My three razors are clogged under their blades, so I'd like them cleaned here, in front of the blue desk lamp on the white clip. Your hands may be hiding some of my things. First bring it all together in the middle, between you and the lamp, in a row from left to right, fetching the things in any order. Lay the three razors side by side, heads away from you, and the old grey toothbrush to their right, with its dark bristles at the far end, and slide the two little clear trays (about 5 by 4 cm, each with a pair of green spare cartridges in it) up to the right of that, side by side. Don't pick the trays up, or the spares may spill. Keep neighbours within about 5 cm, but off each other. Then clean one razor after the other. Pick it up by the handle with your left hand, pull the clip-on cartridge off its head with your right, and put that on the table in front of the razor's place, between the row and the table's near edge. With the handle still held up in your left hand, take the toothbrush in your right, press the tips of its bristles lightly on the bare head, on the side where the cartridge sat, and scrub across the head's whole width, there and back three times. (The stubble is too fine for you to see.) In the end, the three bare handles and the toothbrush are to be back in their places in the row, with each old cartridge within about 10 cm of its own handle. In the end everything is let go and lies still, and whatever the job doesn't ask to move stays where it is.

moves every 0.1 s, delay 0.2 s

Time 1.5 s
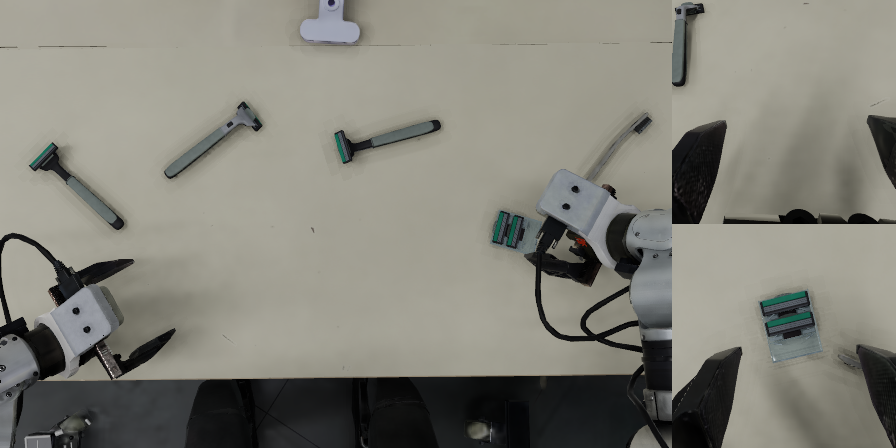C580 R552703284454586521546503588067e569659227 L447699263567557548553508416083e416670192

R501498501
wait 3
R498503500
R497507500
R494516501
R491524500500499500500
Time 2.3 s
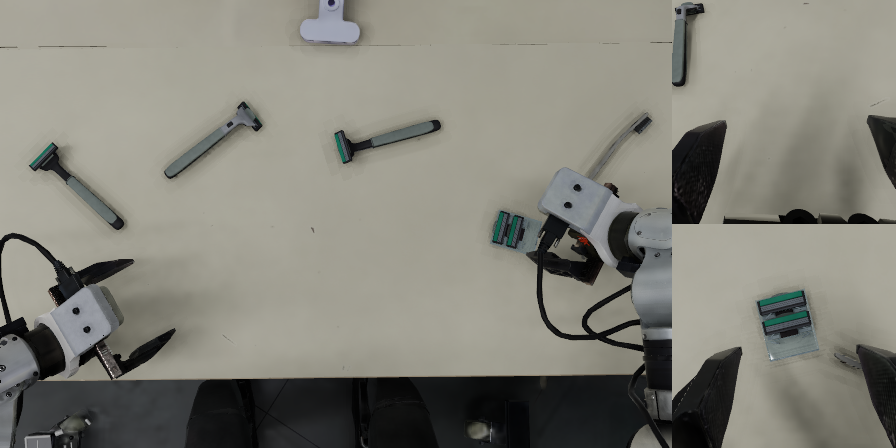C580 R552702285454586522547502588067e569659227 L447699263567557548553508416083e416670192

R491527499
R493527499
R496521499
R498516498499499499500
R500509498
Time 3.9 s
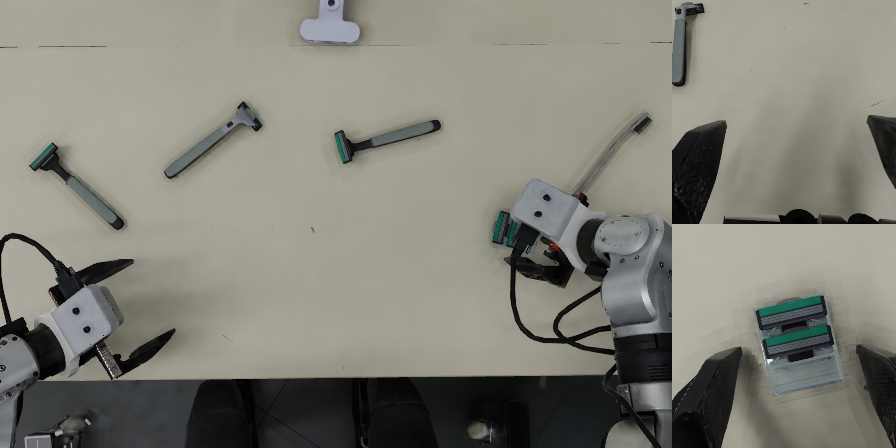C580 R549714285455587521545502589060e566664228 L447699263567557548553508416083e416670192

R500499501500500500493
R500500500500500500493
R500500500500500500493
R501499501
R500500500
R497500500500499500490
R493501501500497500490
R481501500500492500490
R471502500500488500490
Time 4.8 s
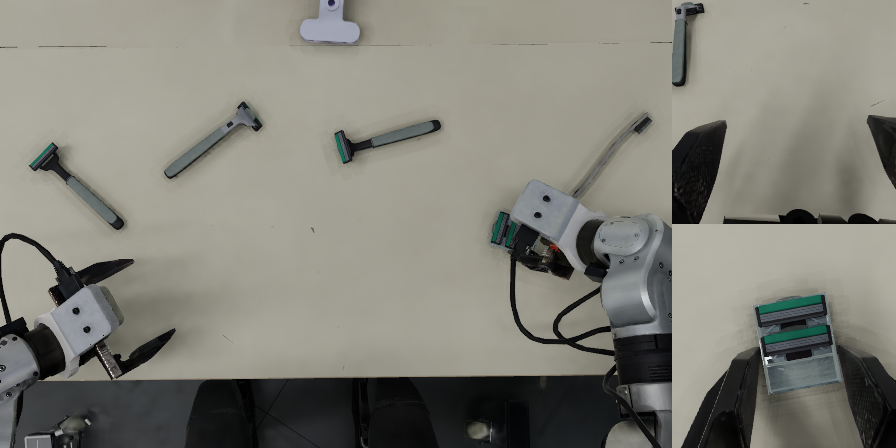C580 R548714285455587521545502590044e566665228 L447699263567557548553508416083e416670192

R462502498500484500490
R458502497499483500490
R456502496499482500490
R456502496499482500504
R457502496499482499500
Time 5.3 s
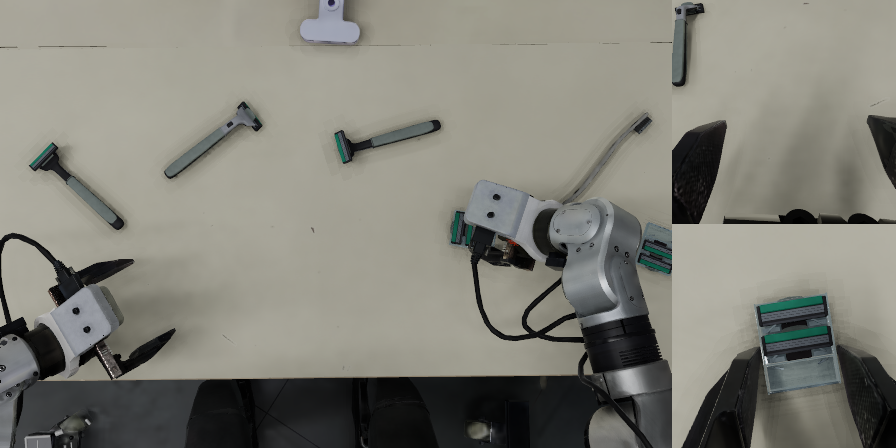C580 R532714285451586511524501597044e562666233 L447699263567557548553508416083e416670192

R458502496499482499490
R465502497499484499490
R473502497499487499504
R486502498499493499500
R494502498499497500500
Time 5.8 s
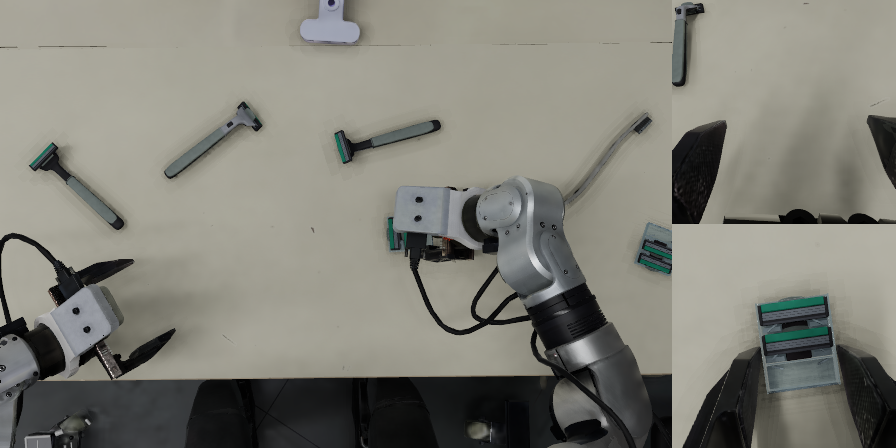C580 R516714284449586499500501600044e556668239 L447699263567557548554508416083e416670192

R498502498
R498501498
R498501498
R498501498
R498501498
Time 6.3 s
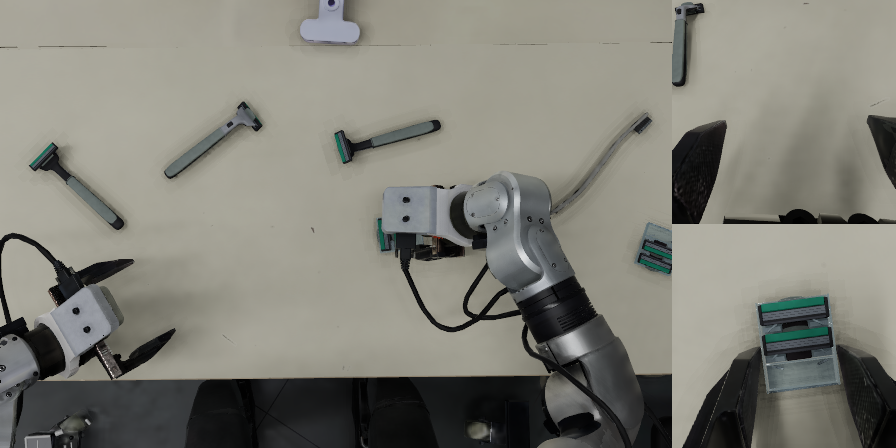C580 R515714284450586498498501600044e555668240 L447699263567557548554508416083e416670192

R498502498
R498501498
R499501499
R499501499
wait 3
R500501499500500500519
R500501499500500500519
R500497500501500500512
R501493502
R503482502501502500500
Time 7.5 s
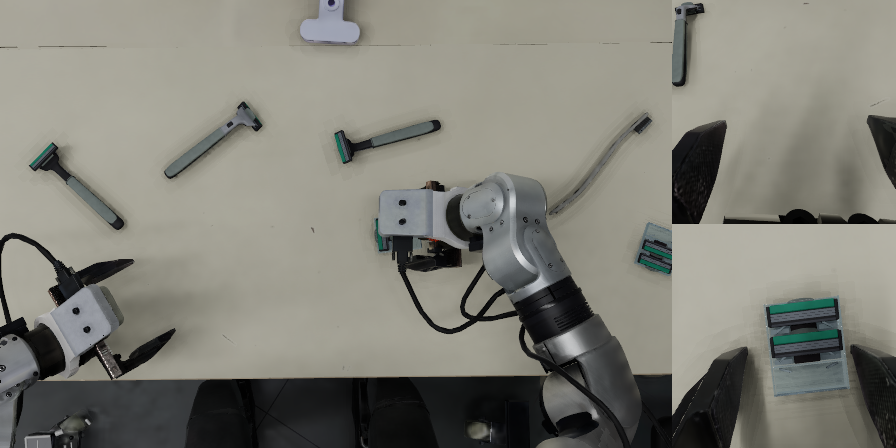C580 R514715283449586496497503600061e555668240 L447699263567557548554508416083e416670192

R505472503502502500500
R513467503503510503500
R519466503504516506500e523485486
R533474502505526509500e528489471
R540482501506533511500
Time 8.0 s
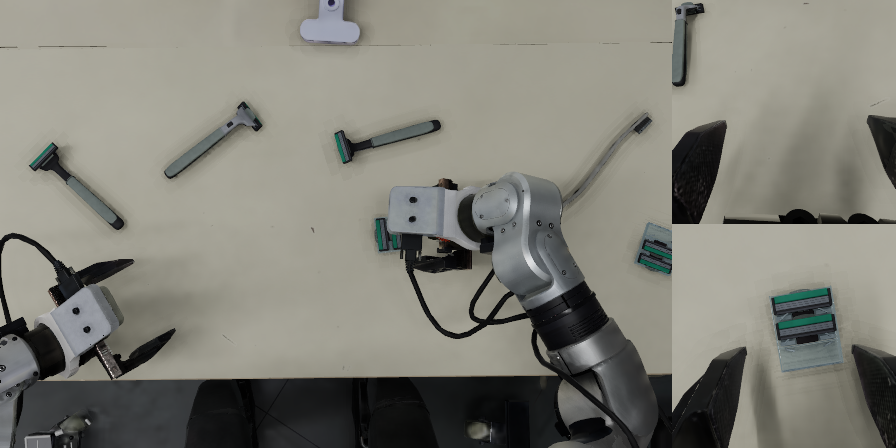C580 R517708282450586499504503600061e558666237 L447699263567557548554508416083e416670192

R544485501507537512500
R548481506510538511500
R551480508512539509500
R553481508513539507500
R554481507514539506500
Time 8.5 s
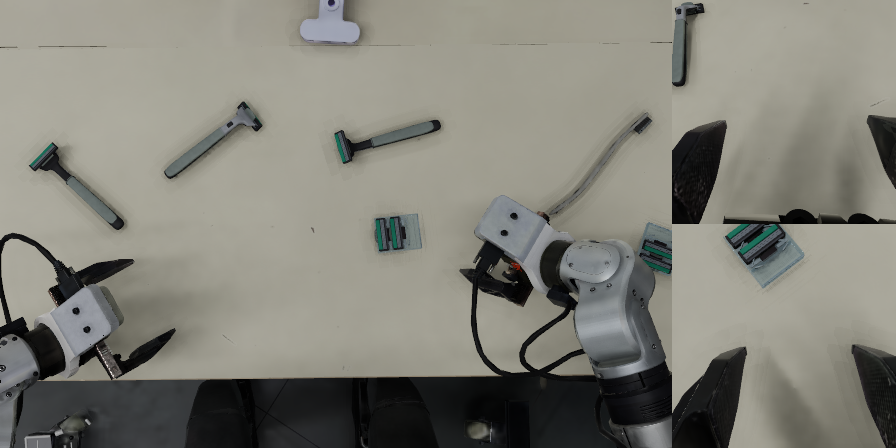C580 R539706280447578534559505581061e567667218 L447699263567557548554508416083e416670192

R557482505514540505500
R559483503514540504500
R560485501514540502500
R560486499514539499500
R561487497513539498500
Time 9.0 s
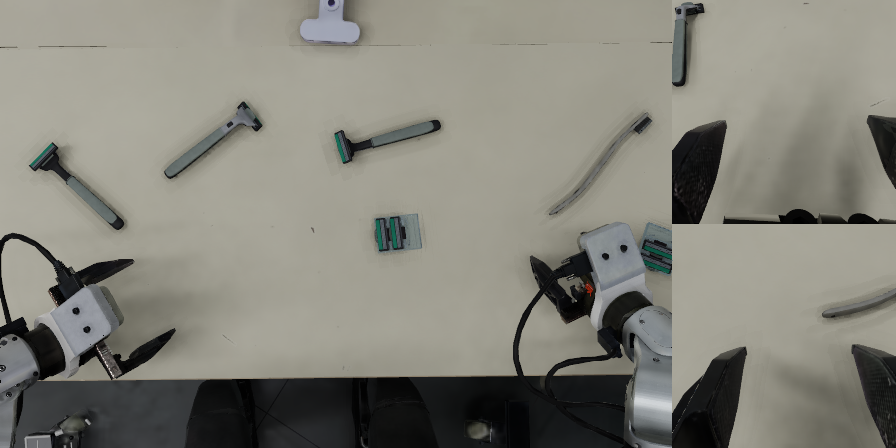C580 R559704280469566568592504538061e565673205 L447699263567557548554508416083e416670192

R560488495512538497500
R559490494511538496500
R549489495510531495500
R541490495507525495500
R526492496504514496500
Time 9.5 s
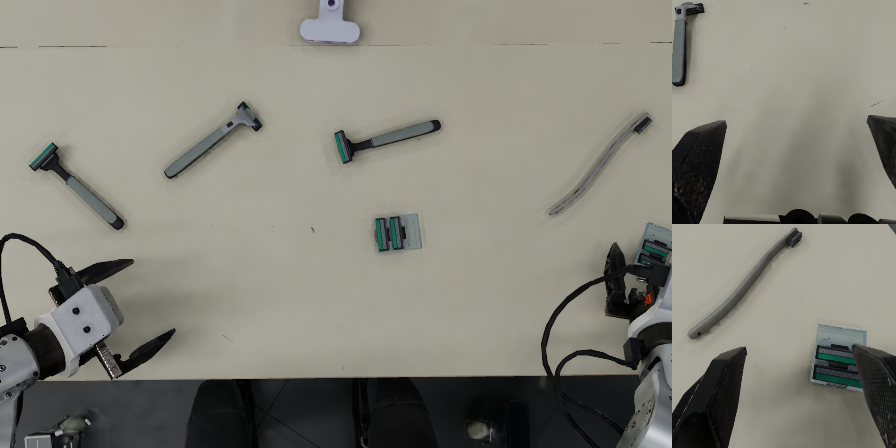C580 R584702280517552584597504477061e555682202 L447699263567557548554508416083e416670192

R514493498502506497500
R506494499501502497500
R504494500501501497500
R503494500501500497500
R503493501501500497500
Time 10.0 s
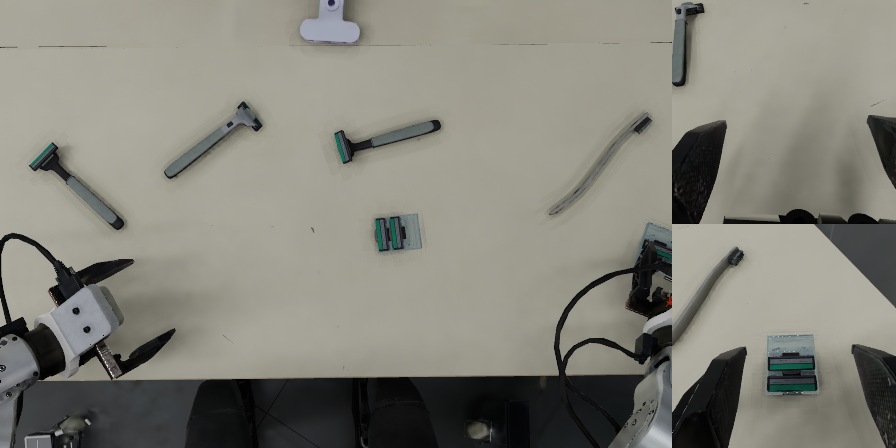C580 R590702279528550582594504465061e552684203 L447699263567557548554508416083e416670192

R502494501
R501496500
R501498500
hold
hold
